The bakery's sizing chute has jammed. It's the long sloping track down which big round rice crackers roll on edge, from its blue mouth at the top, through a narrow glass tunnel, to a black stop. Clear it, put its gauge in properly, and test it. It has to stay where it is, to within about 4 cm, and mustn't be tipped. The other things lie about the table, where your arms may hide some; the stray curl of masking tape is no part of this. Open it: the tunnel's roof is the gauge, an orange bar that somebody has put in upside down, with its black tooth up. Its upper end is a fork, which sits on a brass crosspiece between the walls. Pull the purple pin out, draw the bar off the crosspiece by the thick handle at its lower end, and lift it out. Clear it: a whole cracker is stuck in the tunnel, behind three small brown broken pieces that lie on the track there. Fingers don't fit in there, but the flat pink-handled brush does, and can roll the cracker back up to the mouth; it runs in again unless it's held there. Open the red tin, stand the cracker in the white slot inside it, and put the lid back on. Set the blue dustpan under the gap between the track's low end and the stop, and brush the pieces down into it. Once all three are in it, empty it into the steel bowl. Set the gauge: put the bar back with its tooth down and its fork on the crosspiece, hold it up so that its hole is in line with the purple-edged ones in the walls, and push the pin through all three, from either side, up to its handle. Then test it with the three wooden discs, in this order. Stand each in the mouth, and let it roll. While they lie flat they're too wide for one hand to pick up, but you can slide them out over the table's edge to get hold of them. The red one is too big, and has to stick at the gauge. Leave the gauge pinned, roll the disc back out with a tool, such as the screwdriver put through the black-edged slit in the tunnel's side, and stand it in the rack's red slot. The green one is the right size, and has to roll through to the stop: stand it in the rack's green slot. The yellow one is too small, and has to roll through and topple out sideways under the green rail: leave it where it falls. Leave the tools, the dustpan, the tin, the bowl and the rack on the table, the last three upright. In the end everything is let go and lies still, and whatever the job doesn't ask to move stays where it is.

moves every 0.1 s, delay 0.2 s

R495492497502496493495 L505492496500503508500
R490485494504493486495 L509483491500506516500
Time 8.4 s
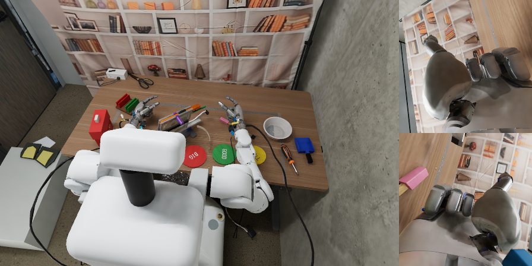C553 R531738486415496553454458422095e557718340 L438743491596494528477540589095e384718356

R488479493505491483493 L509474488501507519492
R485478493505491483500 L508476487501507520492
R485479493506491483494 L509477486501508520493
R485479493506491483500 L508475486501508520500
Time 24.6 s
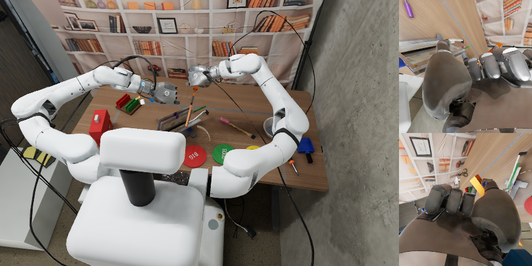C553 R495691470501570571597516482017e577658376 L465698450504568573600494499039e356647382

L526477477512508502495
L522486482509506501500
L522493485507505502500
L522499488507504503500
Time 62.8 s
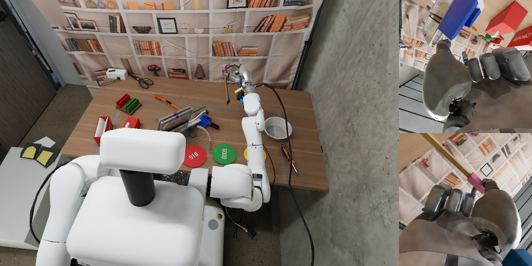C553 R528679484423528557440496420018e551720342 L423727409555551566431483570040e399692263

R483496490497509517490 L502499501
R484497489497510517490
R486499488497511517490
R486499487498511516490
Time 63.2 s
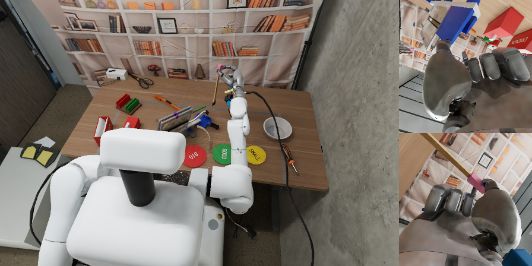C553 R522678481426513566433476430018e534724340 L423729410555551566431483570040e399694264

R487501487498511516490
R487502488497510516490
R488509492498507511490e477500489
R489513495499503506490e494502488
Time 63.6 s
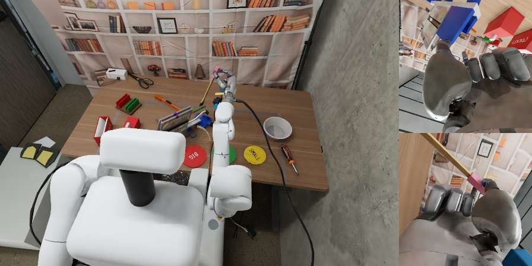C553 R518678476437500578430458443018e518726337 L423729410555551566431483570040e399694264

R494513498
R496511499
R497509500
R497511500
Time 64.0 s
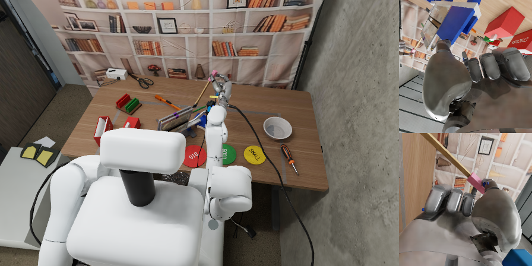C553 R515682475439497579430455445018e514726333 L423729410555551566431483570040e399694264

R497509500e509502496
R498509500e511502496
R499508501
R497508501
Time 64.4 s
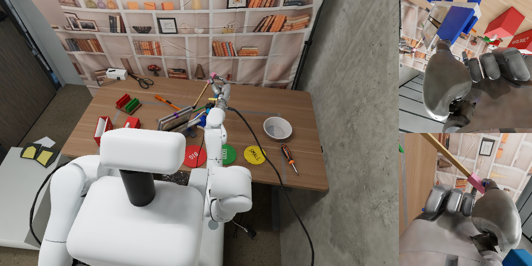C553 R514685475439497579430454445018e515727331 L423729410555551566431483570040e399694264

R498506500
R499503500
hold
hold
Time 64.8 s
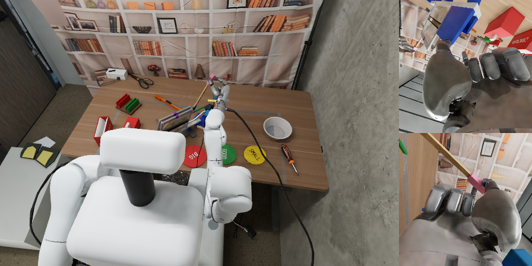C553 R514687475439497579430454445018e517727330 L423729410555551566431483570040e399694264

hold
R500499500e502500500
R499496500502501500490e513501501
R498493500503500499490e526502503
R497492500e537500505
R499494499e542498507
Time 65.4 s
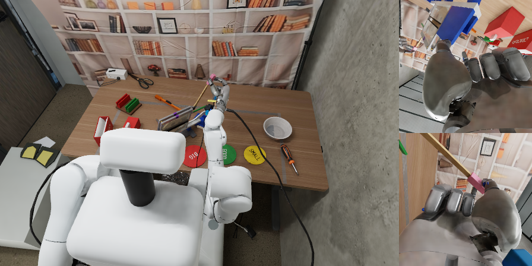C553 R513687475439496579430455444018e522727331 L423729410555551566431483570040e399694264

R502497498e543495506
R504501498500501499490e540493505
R505504499e532493505
R503503500499501499490e519495504
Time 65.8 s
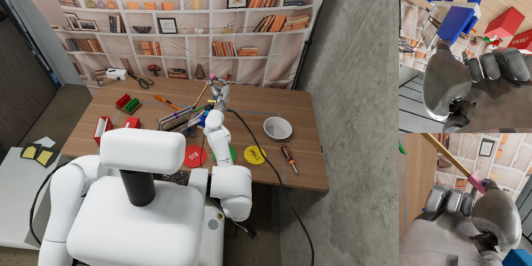C553 R514687474439497580430455445018e537726333 L423729410555551566431483570040e399694264

Re507498502
hold
hold
hold
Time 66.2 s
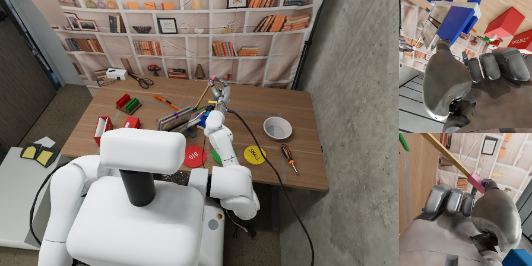C553 R515688474440498580429455446018e543725333 L423729410555551566431483570040e399694264

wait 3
R501500497
R501500494
R502502492499501500490
R503503492e486505490
R502501495e486505492
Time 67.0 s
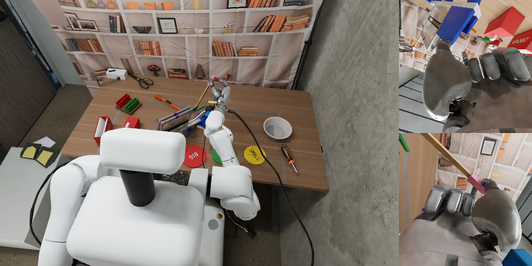C553 R515687473440498580429455446018e543725333 L423729410555551566431483570040e399694264

R501502497
R496501494
R489500489
R483500486
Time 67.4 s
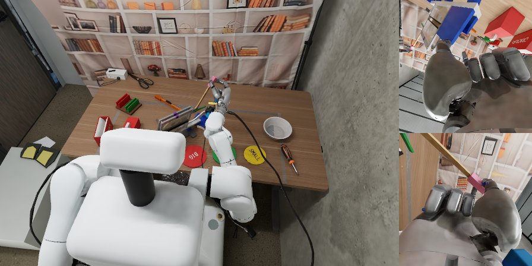C553 R515687471441498581428455446018e539727330 L423729410555551566431483570040e399694264

R482500486e478505489
R482503487501500499490e477505486
R480508487
R477516489501499498490
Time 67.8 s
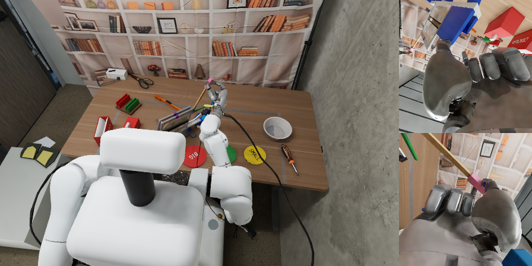C553 R509686466442498581427457447018e535728327 L423729410555551566431483570040e399694264

R477520490503499497490
R476526491503499497490e492502479
R476527490503499497490e488502479
R474521487501498499490
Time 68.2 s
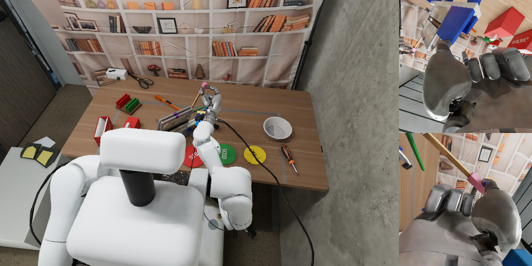C553 R502692462442497581425463445018e533728321 L423729410555551566431483570040e399694264

R475515485499497500490
R475505483499497501490
R475499481499498502490e480500481
R474498480499498503490e476499479
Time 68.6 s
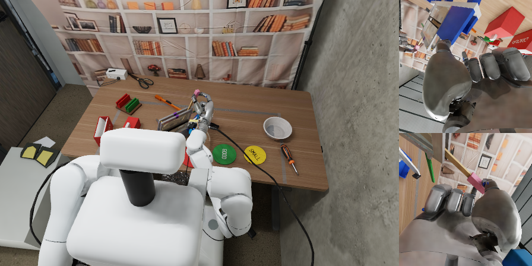C553 R492697456439497579427464442018e529729314 L423729410555551566431483570040e399694264

R473500479498497505490
R475501480497496505490
R478499482497496505490
R485500487498498504490e483497484
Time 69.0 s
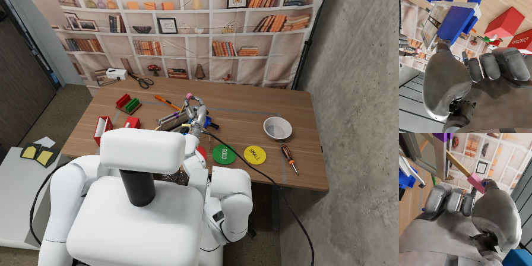C553 R483696449437495577431459441018e522728308 L423729410555551566431483570040e399694264

R487501489498498504490e482496484
R487503490497497504490
R488502491497497504490
R491500492498498503490
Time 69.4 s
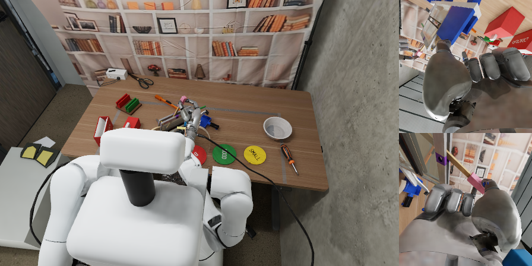C553 R477696444434494575435454440018e518727303 L423729410555551566431483570040e399694264

R493500494
R496501497e499499497 Le499500500
R496501497499499502490e496499496
R495501496
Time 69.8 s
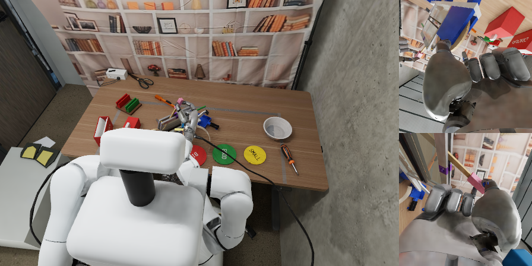C553 R475696442433494574437452439018e517727301 L423729410555551566431483570039e399694264

R496501497e503500499 Le500500500
R496501496499499502490
R495500496
R495500496500499502490
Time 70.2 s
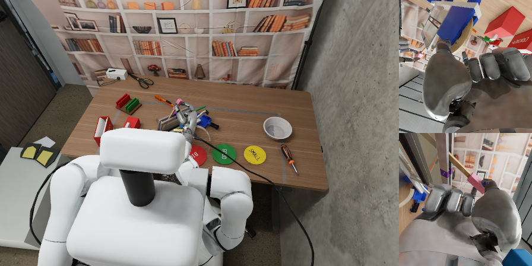C553 R473696441433493574439449439018e516727301 L423729410555551566431483570039e399694264

R497502498
R499502499
hold
hold
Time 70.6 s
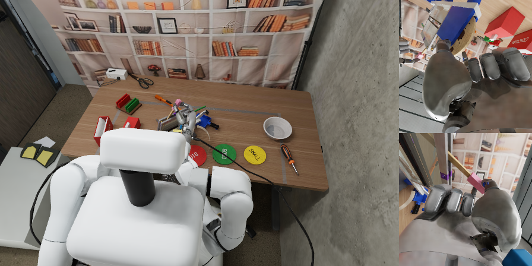C553 R472696440432492573440449439018e517727300 L423729410555551566431483570039e399694264

hold
L500500500500500500461
L500500500500500500461
L500500500500500500492
hold
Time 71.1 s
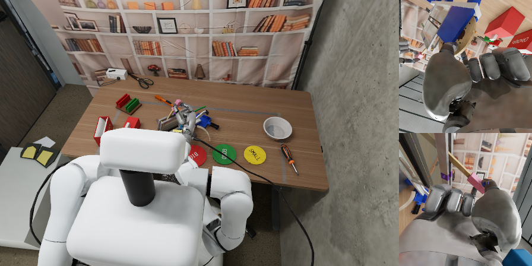C553 R472696440432492573440448439018e517727300 L423729410555551567430483570004e399694264

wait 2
L497491495501501498499
L493482491502502496499
L494474490505503493499
L496471492508503491499
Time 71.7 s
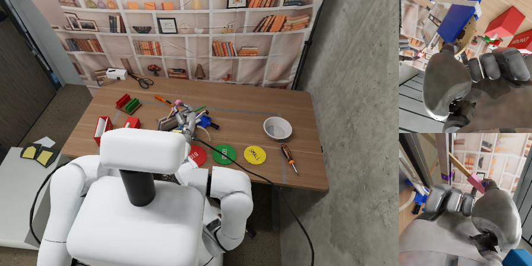C553 R472696440432492573440448439018e517727300 L422725408557548567431484571004e398693264

L501467493510503489499
L503466494510503488499
L505468496509502489499
L506471497508502490499
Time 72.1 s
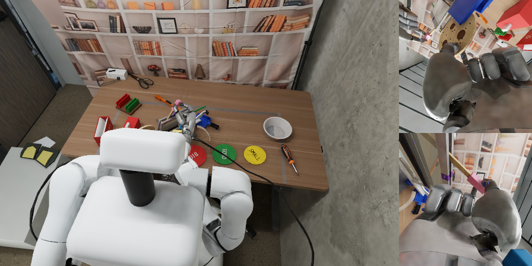C553 R472696440432492573440448439018e517727300 L423712405567529569432486572004e395690263

L504483498505501494499
L500494500
hold
hold
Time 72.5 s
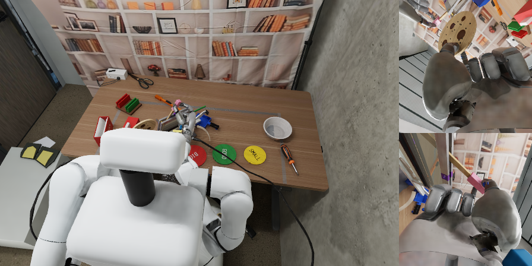C553 R472696440432492573440448439018e517727300 L424705404570518569432487572004e395690263

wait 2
R500511503503503494490 L486500506498497500499
R499522505507506488490 L473500512496495500499
R497524506506504489490 L466498515495494501499
R498517505505502492490e495499499 L466497515495494501499
R503509506505503493490e491499498 L466497514496494501499
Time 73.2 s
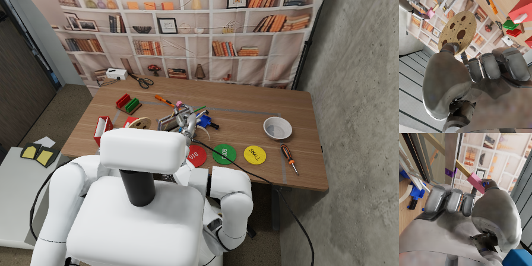C553 R472702441435495576432459439018e518727301 L416705408566522572428491569004e394691263

R503509504502502497490 L478497509498497501499
R506507506501501496490 L478496509497497501499
R511501509503502495490 L471497512496496501499
R514501512505502495490e500501505 L465495514496495501499
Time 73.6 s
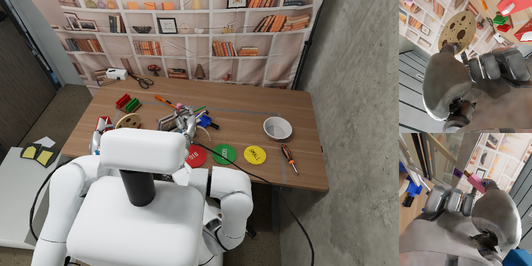C553 R473705443437495577428467439018e518727301 L405705413562526574425494565004e393691264

R510501509503501497490e496500502 L477495510498497501499
R510503508501501497490 L478494510498497501499
R511503508502501497490 L472496513496497501499
R513502510503501497490 L465495515496496502499
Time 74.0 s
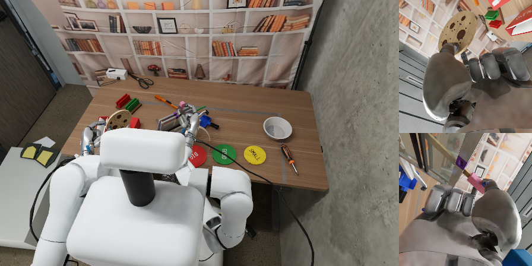C553 R477706447438495578425474439018e518727303 L394704417558530576421497561004e391692266

R509501508502501498490 L477494510498497502499
R508500508502501498490e499500504 L477494510498497501499
R510500509502501497490e500501505 L472496513496496501499
R513502511502501497490 L465495516496495502499
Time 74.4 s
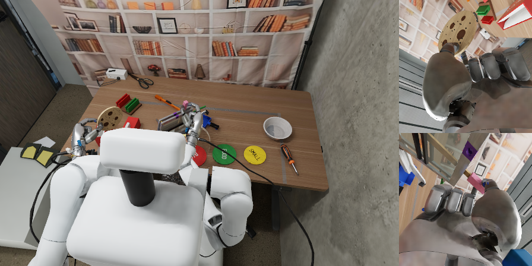C553 R481707450438495579424478439018e520728305 L383704421554535576418500558004e388695268

R509501508 L479493511499497502499
R509501507 L478494511498496502499
R510500508 L471499514496494502499
R513500511 L466496517496493502499
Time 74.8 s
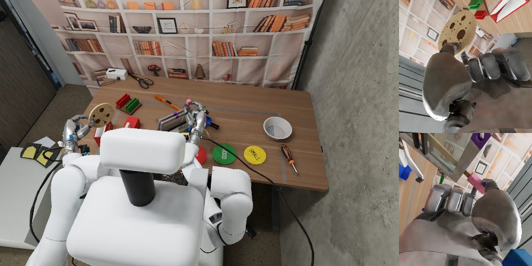C553 R485708453439495579423481439018e521728307 L372704426549541577415502552004e385698273

R509499508 L479495513498496501499
R511501510 L483497511498495502499
R515502513 L482502512497493502499
R520502516 L479501514497492502499
